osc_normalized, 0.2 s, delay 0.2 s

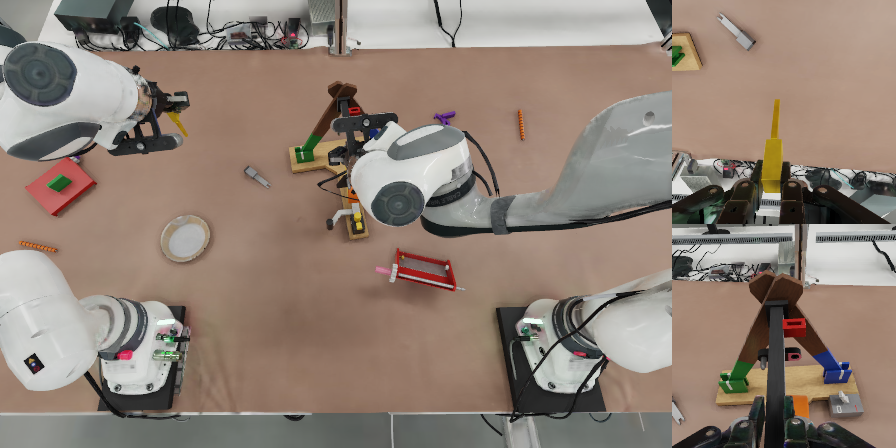R 380 -15 282, 72 13 -69, 16 -99 -2, 16. L 435 380 358, 56 5 -82, -14 99 -3, 14. Camera -53 19 934, 35 1 -94, 0 -100 -1

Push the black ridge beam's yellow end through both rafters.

[-0.029, 0.005, -0.001, 0.013, -0.003, -0.014, 1.00, 0.000, 0.000, 0.000, 0.000, 0.000, 0.000, 1.00]
